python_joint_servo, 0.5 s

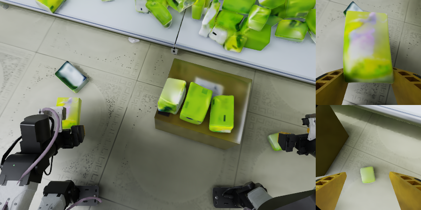R joints -59 75 50 -47 -34 -61, 220 -488 140, 62 8 -78, 14 -99 1, 93. L joints -1 46 39 -49 1 -4, 222 307 154, 56 -1 -83, 4 -100 4, 75. Camera 64 -10 891, 32 1 -95, 1 -100 0
right.servo_j([-1.029, 1.309, 0.877, -0.823, -0.601, -1.065])
right.gripper.move(0.093)
left.servo_j([-0.016, 0.796, 0.680, -0.858, 0.013, -0.064])
left.gripper.move(0.075)

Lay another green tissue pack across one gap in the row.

right.servo_j([-1.109, 1.472, 0.819, -0.792, -0.707, -1.371])
right.gripper.move(0.094)
left.servo_j([-0.361, 0.907, 0.893, -0.939, -0.208, -0.360])
left.gripper.move(0.034)
